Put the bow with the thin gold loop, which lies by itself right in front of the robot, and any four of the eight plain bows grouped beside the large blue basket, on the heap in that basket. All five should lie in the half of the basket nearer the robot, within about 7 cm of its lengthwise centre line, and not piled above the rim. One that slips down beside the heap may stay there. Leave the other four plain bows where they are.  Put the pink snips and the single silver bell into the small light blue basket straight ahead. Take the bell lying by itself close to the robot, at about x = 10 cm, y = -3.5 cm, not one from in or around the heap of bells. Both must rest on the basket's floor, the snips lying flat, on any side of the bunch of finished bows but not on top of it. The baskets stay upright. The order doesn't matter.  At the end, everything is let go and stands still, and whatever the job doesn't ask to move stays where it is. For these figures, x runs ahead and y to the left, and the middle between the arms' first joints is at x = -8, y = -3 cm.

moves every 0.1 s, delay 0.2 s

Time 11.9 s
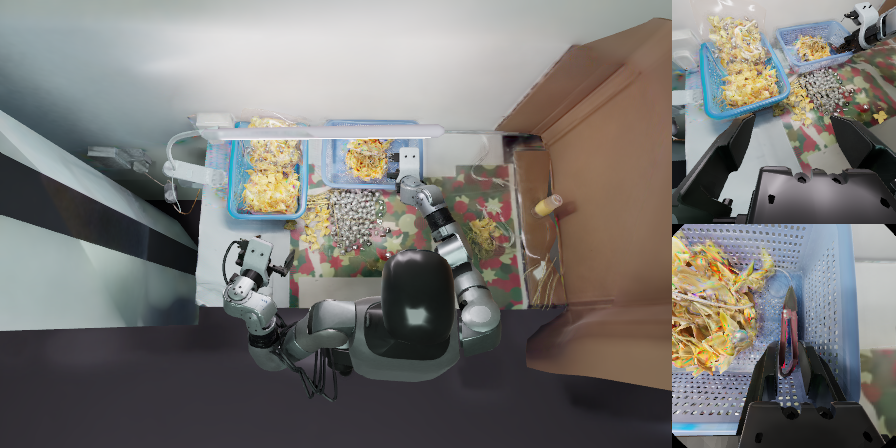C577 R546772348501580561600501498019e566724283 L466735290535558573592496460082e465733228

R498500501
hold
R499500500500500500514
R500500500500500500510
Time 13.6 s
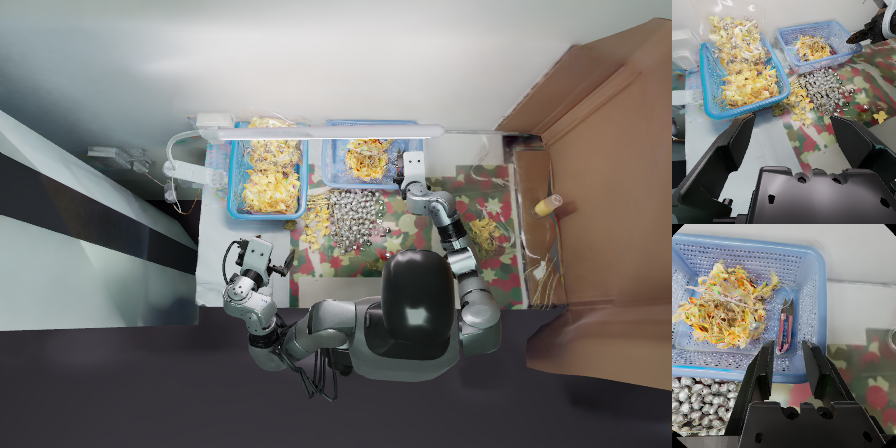C577 R545757339494572569600501508029e573731276 L466735290535558573592496460082e465733228

R497498462500485499500
R497504460497484499500
R498506465497487498500e522503487
R497507465497486498500e525500488
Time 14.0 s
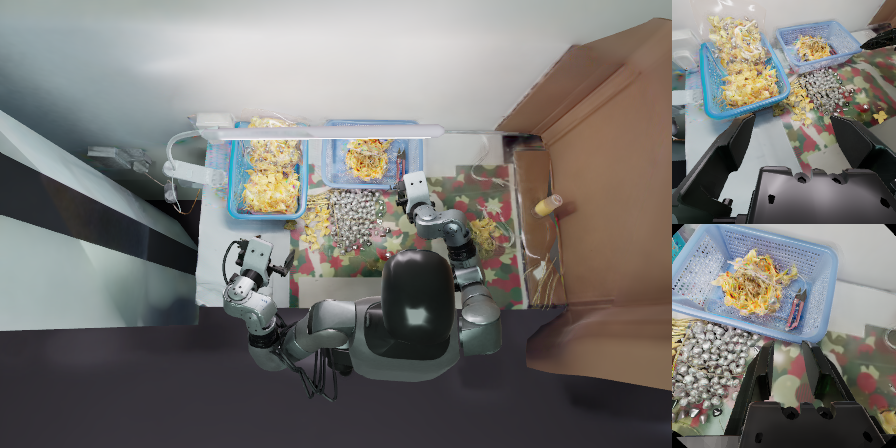C577 R544755327483571568597500524029e577736270 L466735290535558573592496460082e465733228

R494510460496485499500
R492510463495486500500
R494510463495486499500
R497511461495485498500e523496487
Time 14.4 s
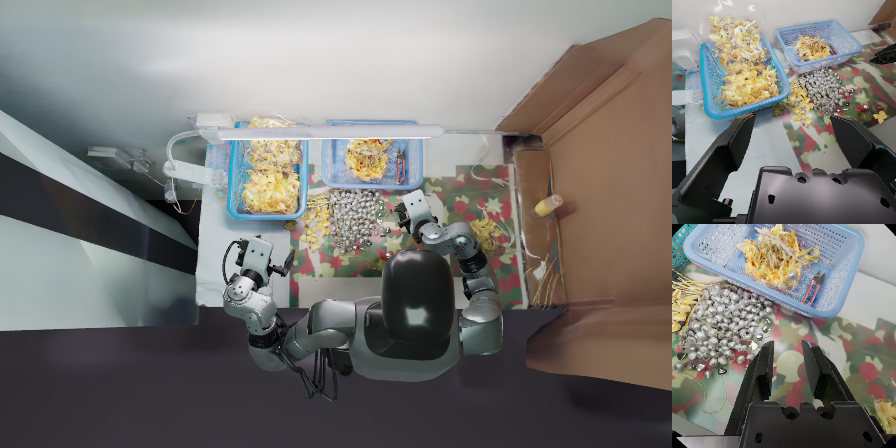C577 R543757314472574561591499542029e586736265 L466735290535558573592496460082e465733228

R498510464496487498500e524493489
R494511462495486500500
R490513460494485501500
R495513464495486499500
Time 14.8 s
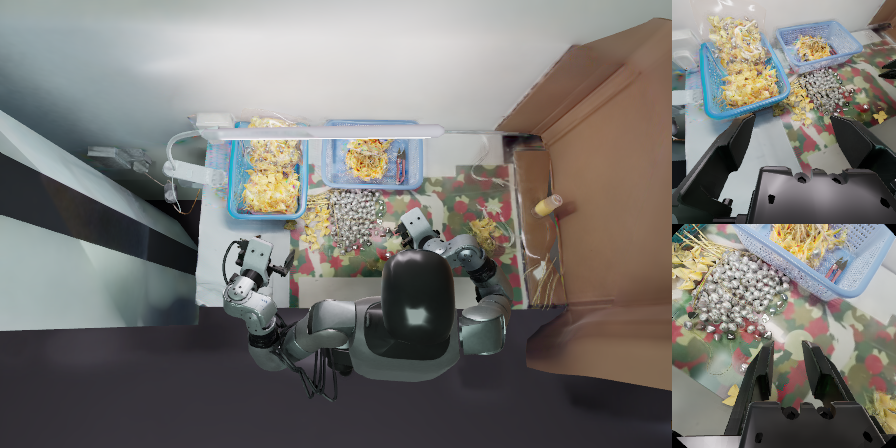C577 R543760304467576556584496555029e591735262 L466735290535558573592496460082e465733228

R498514472496489498500e513495490
R498515478496491499500e513493493
R498515482497493500500
R496511485497495501500
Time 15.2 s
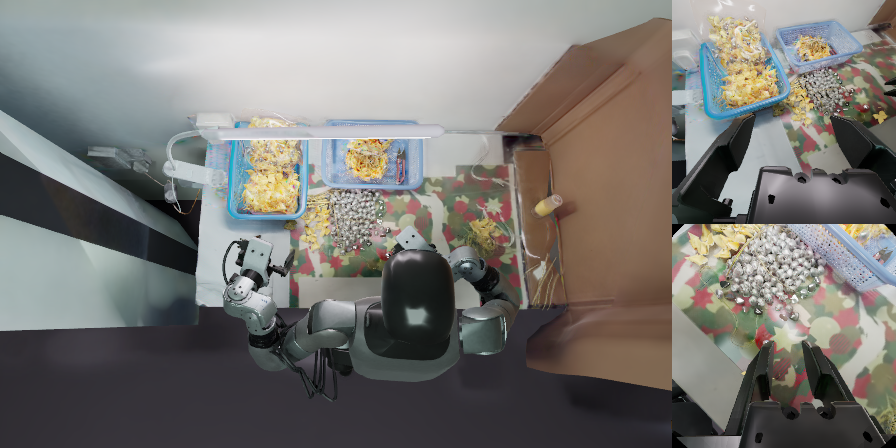C577 R541763293460579546573498568029e594735258 L466735290535558573592496460082e465733228

R499510487497496499500
R500508490497497499500
R501509490497498499500e506495498
R501510491497498499500e507495497
